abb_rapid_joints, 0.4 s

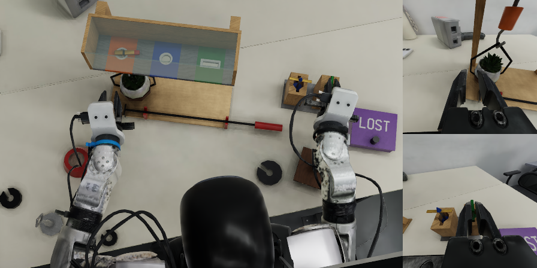R joints -10 -22 -20 -29 35 42 -20, 329 -283 108, 91 -32 -27, -33 -94 0, 6. L joints -23 47 -17 -9 -51 17 21, 383 173 86, 95 -11 -28, -12 -99 -1, 18. Camera -5 42 1085, 27 -4 -96, -16 -99 0
T_ROB_R: MoveAbsJ [-9.6,-21.6,-20.3,-28.9,35.0,41.5,-20.4], vmax, fine, tool0;
T_ROB_R: g_MoveTo 5.7;
T_ROB_L: MoveAbsJ [-23.2,46.8,-17.1,-9.4,-50.9,17.0,20.9], vmax, fine, tool0;
T_ROB_L: g_MoveTo 17.6;

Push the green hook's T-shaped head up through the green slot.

T_ROB_R: MoveAbsJ [-18.6,-25.8,-30.7,-37.9,49.5,62.0,-29.9], vmax, fine, tool0;
T_ROB_R: g_MoveTo 0.0;
T_ROB_L: g_MoveTo 18.3;
